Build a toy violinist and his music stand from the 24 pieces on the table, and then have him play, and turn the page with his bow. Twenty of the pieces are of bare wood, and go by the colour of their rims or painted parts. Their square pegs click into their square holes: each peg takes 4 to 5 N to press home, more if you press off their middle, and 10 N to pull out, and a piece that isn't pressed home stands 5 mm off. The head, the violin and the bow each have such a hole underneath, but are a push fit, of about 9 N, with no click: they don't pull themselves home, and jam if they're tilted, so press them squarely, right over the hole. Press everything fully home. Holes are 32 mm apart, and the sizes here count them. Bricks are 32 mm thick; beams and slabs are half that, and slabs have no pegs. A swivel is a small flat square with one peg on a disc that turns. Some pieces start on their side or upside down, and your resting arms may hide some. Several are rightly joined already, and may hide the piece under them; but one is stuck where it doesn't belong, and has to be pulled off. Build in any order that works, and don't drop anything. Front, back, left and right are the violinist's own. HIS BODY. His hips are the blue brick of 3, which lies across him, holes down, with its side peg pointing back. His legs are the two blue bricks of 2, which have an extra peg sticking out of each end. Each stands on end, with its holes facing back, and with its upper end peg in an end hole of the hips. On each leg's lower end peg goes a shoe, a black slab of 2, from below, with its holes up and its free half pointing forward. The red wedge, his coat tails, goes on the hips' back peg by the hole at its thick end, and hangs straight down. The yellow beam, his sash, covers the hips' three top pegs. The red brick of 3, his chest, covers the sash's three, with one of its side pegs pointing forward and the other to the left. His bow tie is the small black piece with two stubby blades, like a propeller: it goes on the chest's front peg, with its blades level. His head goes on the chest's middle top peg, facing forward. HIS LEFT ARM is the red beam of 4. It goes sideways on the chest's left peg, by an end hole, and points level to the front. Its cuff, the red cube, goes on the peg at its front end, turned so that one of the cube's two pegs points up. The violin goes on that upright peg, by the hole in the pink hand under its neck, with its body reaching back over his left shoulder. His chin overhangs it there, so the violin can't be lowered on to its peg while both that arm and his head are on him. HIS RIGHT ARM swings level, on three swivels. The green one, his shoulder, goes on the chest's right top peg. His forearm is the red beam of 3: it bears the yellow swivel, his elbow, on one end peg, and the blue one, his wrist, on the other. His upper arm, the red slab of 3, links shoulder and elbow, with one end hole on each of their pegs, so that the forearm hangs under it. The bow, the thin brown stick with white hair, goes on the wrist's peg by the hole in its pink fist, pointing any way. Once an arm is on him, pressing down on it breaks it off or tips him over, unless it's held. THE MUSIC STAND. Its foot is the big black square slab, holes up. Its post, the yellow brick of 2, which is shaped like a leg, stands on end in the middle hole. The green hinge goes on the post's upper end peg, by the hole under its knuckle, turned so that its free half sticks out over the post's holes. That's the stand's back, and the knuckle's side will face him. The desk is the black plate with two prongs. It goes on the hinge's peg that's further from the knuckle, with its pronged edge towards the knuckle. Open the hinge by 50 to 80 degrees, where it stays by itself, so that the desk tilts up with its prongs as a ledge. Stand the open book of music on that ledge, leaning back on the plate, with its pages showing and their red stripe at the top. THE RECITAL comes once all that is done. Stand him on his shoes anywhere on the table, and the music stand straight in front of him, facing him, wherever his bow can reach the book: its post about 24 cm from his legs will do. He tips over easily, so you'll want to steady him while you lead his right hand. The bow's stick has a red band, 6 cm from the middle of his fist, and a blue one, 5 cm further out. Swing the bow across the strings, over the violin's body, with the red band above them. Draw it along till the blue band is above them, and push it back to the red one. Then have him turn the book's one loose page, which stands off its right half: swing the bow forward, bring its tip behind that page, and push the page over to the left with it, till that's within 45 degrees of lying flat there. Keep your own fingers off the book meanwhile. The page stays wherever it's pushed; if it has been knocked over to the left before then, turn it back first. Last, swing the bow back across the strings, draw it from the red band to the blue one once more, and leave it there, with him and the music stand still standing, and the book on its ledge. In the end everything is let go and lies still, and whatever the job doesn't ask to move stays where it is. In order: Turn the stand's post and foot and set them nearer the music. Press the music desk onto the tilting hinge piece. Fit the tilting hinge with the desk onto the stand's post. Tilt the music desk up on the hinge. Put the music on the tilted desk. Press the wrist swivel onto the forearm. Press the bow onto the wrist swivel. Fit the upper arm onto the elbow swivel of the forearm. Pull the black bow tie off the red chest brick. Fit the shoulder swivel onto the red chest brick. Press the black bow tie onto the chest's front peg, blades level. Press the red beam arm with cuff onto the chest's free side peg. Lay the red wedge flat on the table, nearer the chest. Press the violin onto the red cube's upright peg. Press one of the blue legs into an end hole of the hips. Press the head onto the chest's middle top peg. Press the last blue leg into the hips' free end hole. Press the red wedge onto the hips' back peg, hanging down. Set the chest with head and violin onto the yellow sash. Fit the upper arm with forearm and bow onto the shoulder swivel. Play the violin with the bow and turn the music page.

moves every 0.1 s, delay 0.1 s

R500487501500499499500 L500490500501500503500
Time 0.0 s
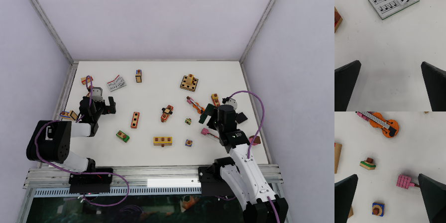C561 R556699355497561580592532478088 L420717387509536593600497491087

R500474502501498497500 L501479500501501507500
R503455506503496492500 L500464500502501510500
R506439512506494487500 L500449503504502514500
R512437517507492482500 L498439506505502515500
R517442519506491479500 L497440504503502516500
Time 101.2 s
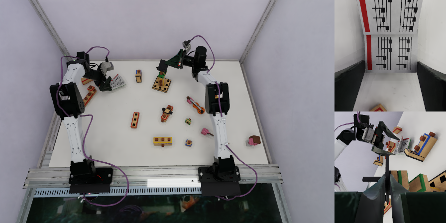C561 R502690440405499532514588545005 L416725422559575530548497413072

R494489484528499491497 L502480508506500497490
R494490484528499492497 L502480508506500497490
R494492484526499492497 L502480509506500498490
R495493486524499493497 L502481509506500498490
R495495487520499494497 L502481508506500498490
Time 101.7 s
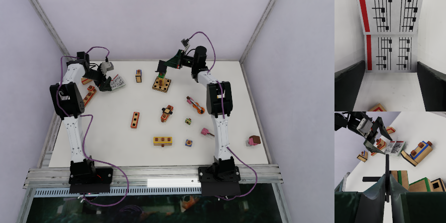C561 R500686434405499531522569569005 L416724422559575530548497413072

R495496488518499494497 L502484507505500498490
R496497488516500494497 L502489505503500498490
R496497488516500494497 L501497503
R497498490513500496497 L500503501
R498499493508500497497 L500507498
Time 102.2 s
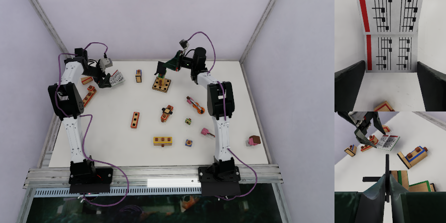C561 R499685431405499530525552582005 L417718425560572535548502412072

R499499496504500498497 L500507498
R499500497 L500507498
R500500498 L500507498
R500500498 L499507498
L500507498
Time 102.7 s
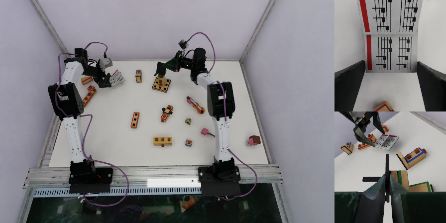C561 R498685430405499530526547584005 L417718425561572535548502412072

L500507498
L500507498
L499506498
L499506499
L500506499
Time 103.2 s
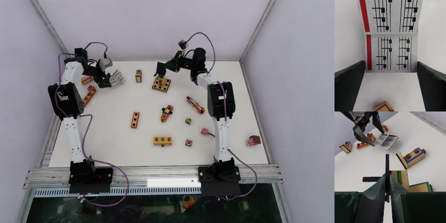C561 R498684429405499530526546585005 L417718425561572535548502412072

L500506499
L500506499
L500505499
L500504499
hold
hold
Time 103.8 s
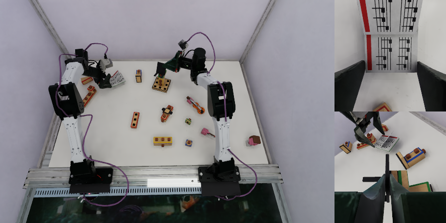C561 R498684429405499530526546585005 L417720424561572534548501412072

hold
R501500500499500501523 L502485500
R502500500499500501523 L505470501501501500490
R502500500500500501521 L504470501
R501496501 L510463502505503499490
R500494502503500500500 L516463499507506499490
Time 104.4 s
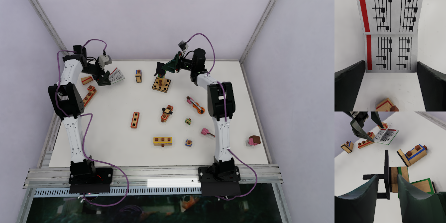C561 R498686429405500530526549583027 L417714426560571535548503412072

R500494502504500500500 L522456498510508498490
R500494502504500500500 L529443502517511497490
R500494502503500500500 L533433504522513497490
R500494502503500500500 L530431504523512498490
R504491503503500500500 L532430504526514498490
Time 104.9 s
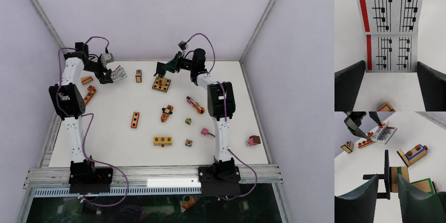C561 R498686429405500530526549583027 L423707426564568535542507410072

R508487504503500500500 L534435503526515498490
R508487504503500500500 L529450501522513499490
R512482504503500500500 L533453500523514499490
R516477505504500500500 L536453499524515500490
R514477504504499500500 L529457500522512500490
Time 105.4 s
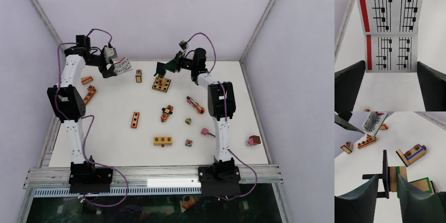C561 R499686430405501531527550582027 L432693427570560539530525408072

R516471503504499501500 L534452500525514500490
R516468502505498501500 L537450498527515500490
R519464501504498500500 L541450497529516501490
R521460502504498500500 L546450496531517501490
R520462500503498500500 L549451495533518502490
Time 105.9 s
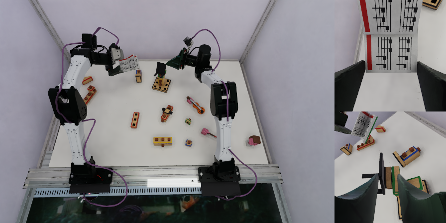C561 R505681432405500532528549582027 L444686427575553539516542411072

R517466499503497500500 L548454495534518502490
R518471498502499500500 L548458495534517502490
R520474498501501500500 L547462494534516503490
R521478496497505500500 L548466493534516503490
R521479495494508500500 L549469493535515503490
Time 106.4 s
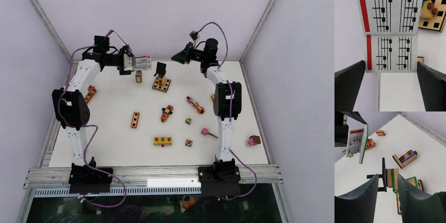C561 R512673434406500534529549582027 L462681425581546536498565424072

R515484495495507500500 L534469497529511502490
R514492494491509500500 L533474498529509502490
R515501494487512500500 L532477500530508502490
R514507496487511500500 L527480499527506502490
R517506493484514500500 L528489502522505501490
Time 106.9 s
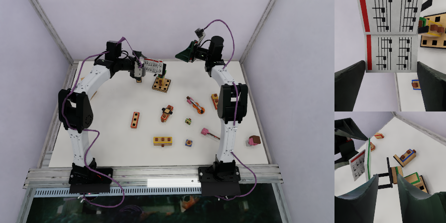C561 R517669431409504541537555575027 L477682422586540532485580442072

R518503491483516499500 L527493508519504500490
R519506485480518499500 L517491510516502500490
R520505482479519498500 L509495510512500500490
R518508478478518498531 L504499508508498501490
R516513476477518497531 L501498507507498501490
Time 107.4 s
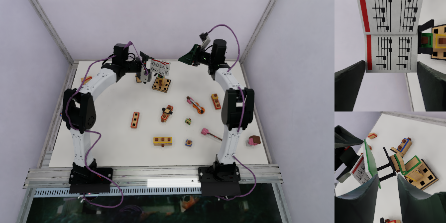C561 R521670426418515555550567556031 L485681422588536531481586453072

R516518473476517496522 L501498506507498501490
R515521470475517496500 L501498505506498501490
R514522466474516495500 L501499504505498501490
R513523462474516494500 L501499503503499501490
R512524458473515493500 L501498502
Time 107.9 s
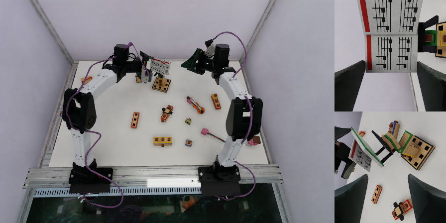C561 R528673415432535564562574526057 L485681423587535534481588457072

R509526454473514493500 L500498501
R507528451473513492500 L500498500
R507530450473512492500
R506526460478509493500
R506526460479508493500
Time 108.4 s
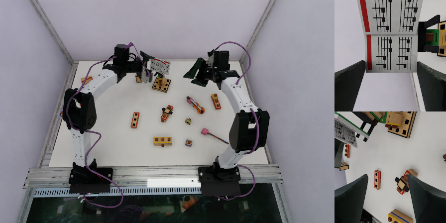C561 R531679399446558561571570496057 L485681424587535535481589458072

R505526458480508493500
R504525459481507493500
R503524456481506493500
R503523456481505492500
R504525456481505492500
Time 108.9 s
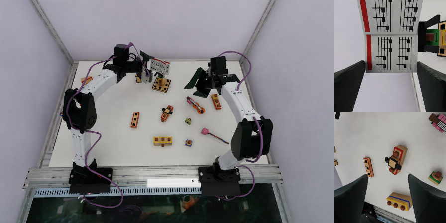C561 R532684385456574551576561478057 L485681424587535535481589458072

R503526453481504491500
R503527451481504491500
R503527449481503490500
R503528448481502489500
R504528449482501489500
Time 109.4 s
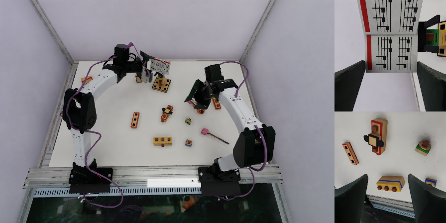C561 R532691369465586537581547466057 L485681424587535535481589458072

R504529449482501488500
R504523462485501491500
R504523463486500490500
R504525462486499490500 L500498500
R503530454485498488500 L500498500
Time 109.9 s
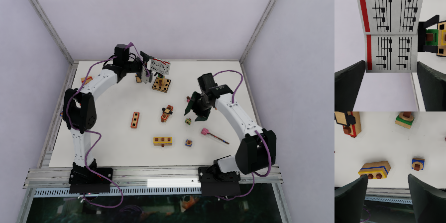C561 R533698355475594524587533462057 L485681424587535535481589458072

R503523463488499490500 L500497500
R504524466488498489500 L500498500
R505526469489498489500
R505530466488497488500
R505528468489497489500
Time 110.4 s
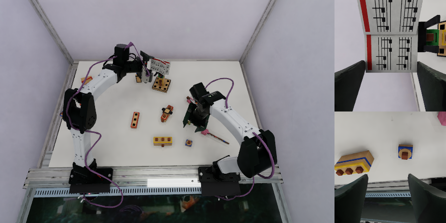C561 R532706342484598512592519465057 L485681424587535535481589458072

R505525476491498490500
R505523483493500492500
R505523486493500493500
R504522490494501494500
R503520492495500494500
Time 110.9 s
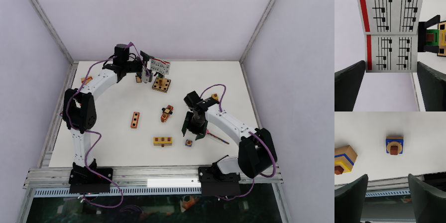C561 R532712335491599505594510468057 L485681424587535535481589458072

R503519493495500494500
R503518493495500494500
R503518493495501494500
R504517492495501495500
R504514493495501495500
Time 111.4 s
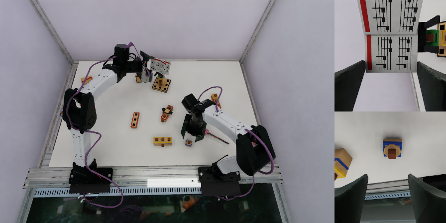C561 R532716334493600503595507470057 L485681424587535535481589458072

R504512494496501496500
R504510495496501496500
R504510495496501496500
R504509494496501496500
R504509494496501496500
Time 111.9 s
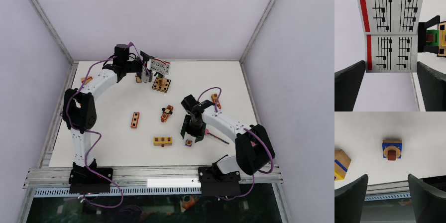C561 R532717333494600503595507470057 L485681424587535535481589458072

R504508494496501496500
R503505496497501498500
R502502498
hold
hold
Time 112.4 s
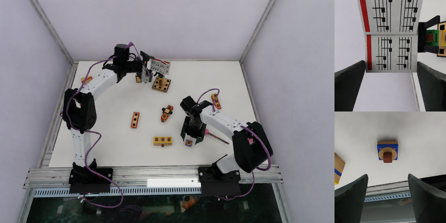C561 R533719332497600500595503469057 L485681424587535535481589458072

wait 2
R500505502 L495504502504499498490
R499510502500500500500 L491508504507499496490
R499515502 L493514508507499496490
R499517503 L496516509504499497490
R499512504 L498507510504499498490
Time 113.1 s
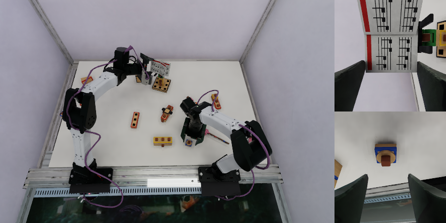C561 R533722331498600498595501469057 L485684424588532536482591462072

R498511504 L500512509
R498510504 L500519508
R499511503 L500524507
R499508502 L499522506
R499508503 L498518504
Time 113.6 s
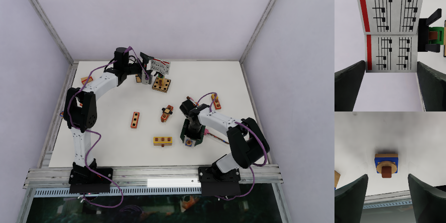C561 R533726332498600499595502469057 L485684426588529537484592465072

R499508503 L498515503
R499510502 L498516503
R499510502 L498517502
R499506502 L498518502
R499503502 L498519502497499500490
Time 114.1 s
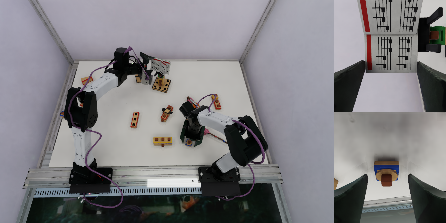C561 R533729332498600499595502469057 L485684427588529537484593466072

R499501502 L498519502497499500490
L498520501497499500490
L497521501496499501490
L497521501496499501490
L497517500496499501490
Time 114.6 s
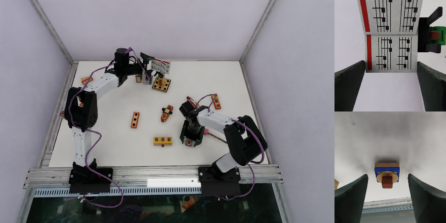C561 R533730332497600499595502469057 L485685427588528537484593467072

L497509500
hold
hold
hold
L499500500499499500517
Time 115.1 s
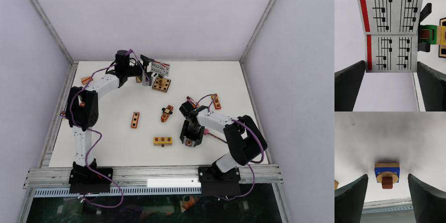C561 R533730332497600499595502469057 L485689427588529537484592464072

L499500500499499500517
L499500500499499500516
hold
hold
hold
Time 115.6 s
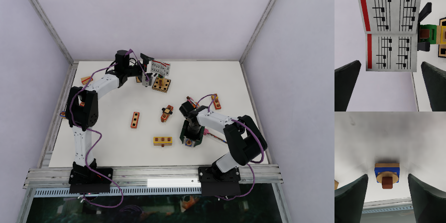C561 R533730332497600499595502469057 L485689427588529537485592464087

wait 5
R500500500500499499460 L498498499
R501500501500499499460 L495497498
R501500501500499499460 L492496496
R500500501501500500471 L490493496
R500495502501500500471 L488489495
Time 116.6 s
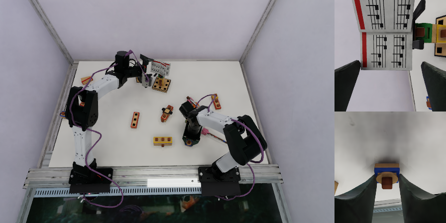C561 R533730332498600499595502469031 L484691427588531537484591462087

R500490502501500500471 L489487493
R500484501 L489485491
R500477502 L489483491502502500500
R499471502 L487482489503503500500
R499467502 L485481488503504499500
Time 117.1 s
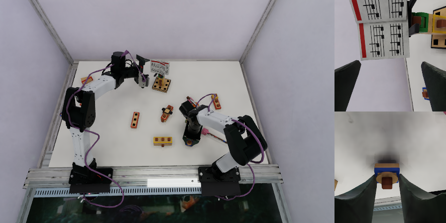C561 R533728332499600498595501469031 L479690426586531539485591460087

R502460505502501500490 L484481486503504499500
R506454508501502500490 L483480485503504499500
R511452517503500499490 L486481486503504499500
R516454523506497498490 L489482486503505499500
R519458523507494497490 L491484487503505500500
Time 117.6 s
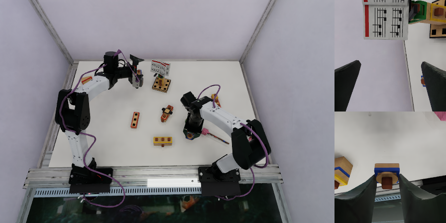C561 R533715338498600502595503468031 L471688424586531540486591461087

R522464525507492496490 L496487489502505500500
R524467528507490496490 L499489490502504500500
R526470532507490495490 L502490492502504499500
R528475534505489494490 L503490492502504499500
R529480535503488494490 L503489493503504499500
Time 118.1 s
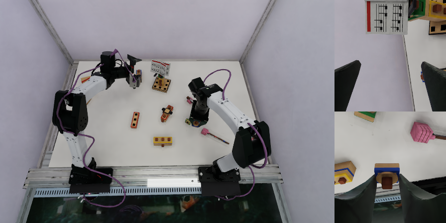C561 R540703350500599512597503474031 L469687422586531540485591461087

R529483535503487494490 L503488493503504499500
R530487535502487494490 L502489494503504499500
R531489535501486495490 L502492496502503500500
R531491536500486495490 L501497498
R533495535498485496490
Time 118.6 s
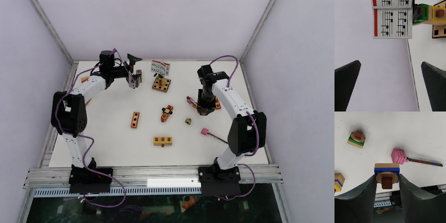C561 R551700364505599514599497486031 L470683421588529537485592464087

R533498534497485497490
R533501532497484498490 L499500502
R533506530495485500490 L499499502
R532509528495485502490 L500499503
R530511528494485503490 L500499503
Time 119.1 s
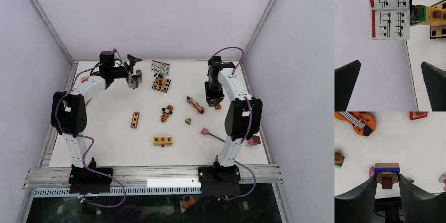C561 R564703378508599510600492500031 L470684420588530537484592463087

R526516524494486506490 L500498503
R522518520494487507490 L500498502
R517517515495488508490 L500499503
R513513512496490507490 L500499502
R505505509498493506490 L500499502
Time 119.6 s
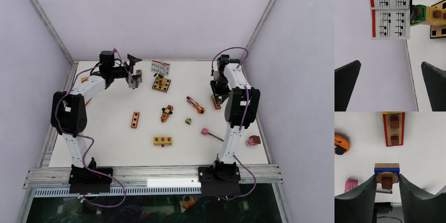C561 R576712386505600501599495513031 L470684420588530537484592463087

R501503507500495505490
R499503504501497505490
R500505504501499505490
R500507504501500504490
R500509503501501504490
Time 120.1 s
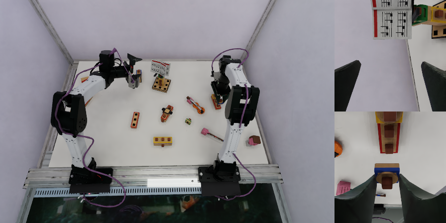C561 R578715388503600499598498518031 L470683420588530537484592464087

R499510504501501504490
R499510503501501504490
R500511503500501504490
R499509501500500504490
R498506501500500504490
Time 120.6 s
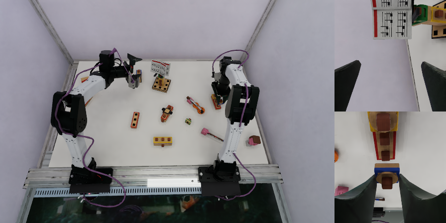C561 R580718389503600499599498517031 L470683420588530537484592464087

R496502500501500504490
R496501500501500504490
R496501500501500504490
R496500500500500504490
R497500500500500504490
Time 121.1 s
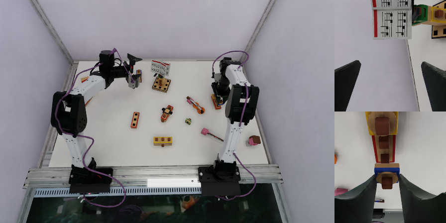C561 R580719389502600499599499517031 L470683420588530537484592464087

R498499500
hold
hold
hold
hold
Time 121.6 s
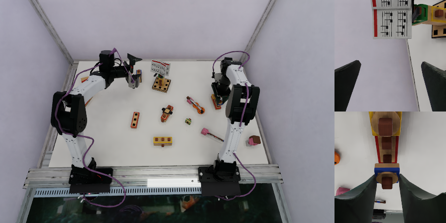C561 R579720389498600500599502517031 L470683420588530537484592464087

hold
R500501500
R500502499
R500505499
R500507499
R500508498
R500508498
R500507498
R500506497
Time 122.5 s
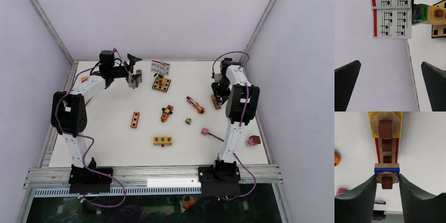C561 R579720389498600500599502517031 L470683421588530537484592464087

R500506497
R500505497
R500504497
hold
hold
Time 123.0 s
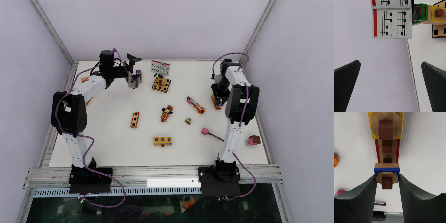C561 R579722388498600499599502517031 L470683421588530537484592464087

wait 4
R500500501
hold
R500501501
hold
R500502501
R500502501
R500503501
R500504500
R500505500
R500505500
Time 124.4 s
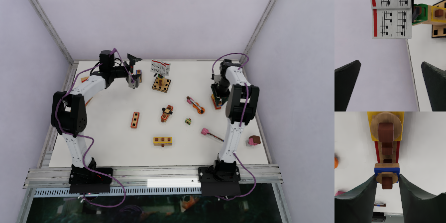C561 R579723388498600500599502517031 L470683421588530537484592464087

R500505500
R499506500
R499507500
R500507500
R500506500
